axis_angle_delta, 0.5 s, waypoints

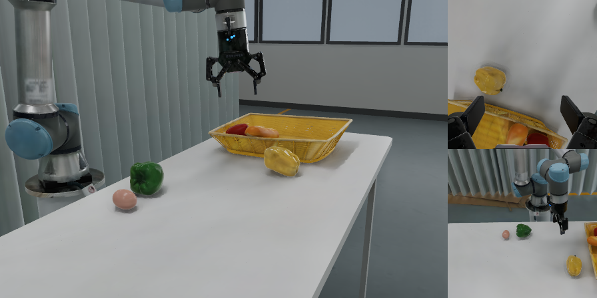R 427 375 223, 4 9 -100, -64 -76 -9, 89. Camera 1364 -224 393, -83 49 -27, 51 86 0

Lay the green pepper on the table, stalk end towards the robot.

position: -1.6 -21.3 -11.4; rotation: -0.72 0.34 -0.61 6.3
